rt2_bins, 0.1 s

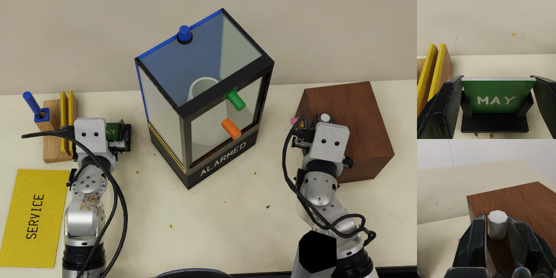R 379 -230 133, 94 -25 -22, -25 -97 0, 17. L 420 161 76, 94 -2 -34, -2 -100 0, 59. Camera -9 2 875, 44 -4 -90, -5 -100 1

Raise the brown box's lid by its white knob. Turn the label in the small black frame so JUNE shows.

0 128 124 132 140 130 128 255 128 128 128 128 128 128 199
